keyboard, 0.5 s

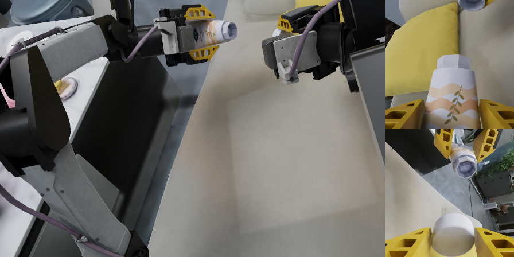R -68 538 579, -71 25 66, 12 -88 47, 36. L -199 533 650, 91 38 17, -16 70 -69, 48. Camera 714, -32 73 60, 91 40 0

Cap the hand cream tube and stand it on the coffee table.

R> d7 r6 w8 i4 q4 x36 L> d26 r7 s3 i1 e2 x44
